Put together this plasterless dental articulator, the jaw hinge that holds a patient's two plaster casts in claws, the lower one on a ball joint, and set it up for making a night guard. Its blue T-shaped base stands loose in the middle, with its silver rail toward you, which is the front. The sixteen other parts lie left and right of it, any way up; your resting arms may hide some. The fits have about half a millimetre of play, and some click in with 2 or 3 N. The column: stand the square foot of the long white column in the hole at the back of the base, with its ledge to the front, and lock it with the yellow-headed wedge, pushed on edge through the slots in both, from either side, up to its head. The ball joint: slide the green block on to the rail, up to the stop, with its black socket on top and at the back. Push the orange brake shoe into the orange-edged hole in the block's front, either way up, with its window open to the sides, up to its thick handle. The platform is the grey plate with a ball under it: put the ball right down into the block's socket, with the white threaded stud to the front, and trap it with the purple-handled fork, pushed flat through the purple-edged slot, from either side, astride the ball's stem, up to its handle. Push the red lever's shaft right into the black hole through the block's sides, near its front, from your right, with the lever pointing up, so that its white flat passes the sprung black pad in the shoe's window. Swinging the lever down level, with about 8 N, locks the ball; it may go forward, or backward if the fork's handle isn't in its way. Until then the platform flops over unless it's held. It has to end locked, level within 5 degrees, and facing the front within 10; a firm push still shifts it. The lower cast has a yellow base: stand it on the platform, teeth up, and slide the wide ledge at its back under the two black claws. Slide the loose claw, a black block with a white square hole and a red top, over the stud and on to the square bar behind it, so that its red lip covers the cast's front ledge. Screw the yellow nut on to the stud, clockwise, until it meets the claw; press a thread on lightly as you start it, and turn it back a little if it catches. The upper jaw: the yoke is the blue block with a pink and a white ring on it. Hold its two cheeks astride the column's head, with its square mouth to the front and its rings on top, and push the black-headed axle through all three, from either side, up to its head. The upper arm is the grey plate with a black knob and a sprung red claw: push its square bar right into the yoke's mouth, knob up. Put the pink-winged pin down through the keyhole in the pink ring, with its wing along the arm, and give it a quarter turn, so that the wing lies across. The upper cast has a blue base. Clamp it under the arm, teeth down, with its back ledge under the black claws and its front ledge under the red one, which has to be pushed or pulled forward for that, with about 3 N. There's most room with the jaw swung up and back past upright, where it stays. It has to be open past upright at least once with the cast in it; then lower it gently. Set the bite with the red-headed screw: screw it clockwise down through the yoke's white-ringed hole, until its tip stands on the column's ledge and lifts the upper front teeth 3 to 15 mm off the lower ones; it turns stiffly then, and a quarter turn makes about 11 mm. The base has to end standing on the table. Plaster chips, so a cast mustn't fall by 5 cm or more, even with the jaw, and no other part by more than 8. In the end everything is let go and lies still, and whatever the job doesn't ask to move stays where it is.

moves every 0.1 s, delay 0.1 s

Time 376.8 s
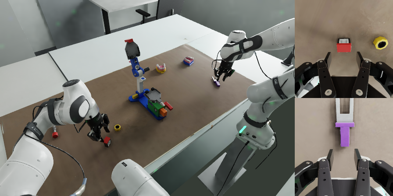C545 R632701497498600498600502503042e662578399 L447697379526596492536499593058e430624266

R501502509503497497500
R501502509503497497500
R501502509503497497500
R500502507502498498500
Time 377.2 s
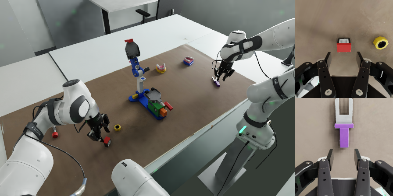C545 R632701498499600499600501504042e662578399 L447697379526596492536499593058e430624266

R500502505
R499501503
R499500502
R499499501
